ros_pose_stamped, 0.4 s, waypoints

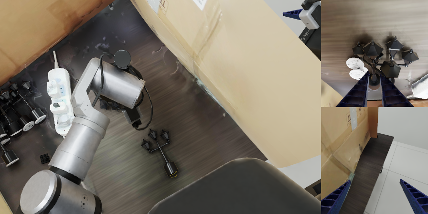R 349 -407 234, 76 33 -56, 41 -91 1, 103. L 484 -35 32, 24 -6 -97, 5 100 -5, 24. Camera 158 9 1013, 20 -12 -97, -49 -87 0
right_pose: {position: {x: 0.3487, y: -0.4073, z: 0.2343}, orientation: {x: -0.862, y: -0.189, z: -0.460, w: 0.092}}
right_gripper: {position: 0.1034}
left_pose: {position: {x: 0.4835, y: -0.0345, z: 0.0323}, orientation: {x: 0.020, y: 0.992, z: -0.030, w: 0.123}}
left_gripper: {position: 0.0237}

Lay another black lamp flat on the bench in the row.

left_pose: {position: {x: 0.4840, y: -0.0354, z: 0.0290}, orientation: {x: 0.023, y: 0.992, z: -0.030, w: 0.123}}
left_gripper: {position: 0.0000}
